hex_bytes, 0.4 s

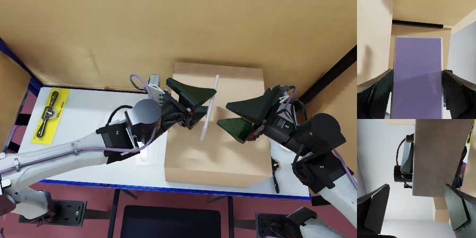R 131 489 230, -84 -3 54, -5 100 -1, 87. L 89 522 284, 72 9 68, 4 -100 9, 76. Camera 860, 2 91 40, 100 -3 0

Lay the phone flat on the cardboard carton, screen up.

8E685E6326C47F36660017FC7AE8048CC7BBA016D9
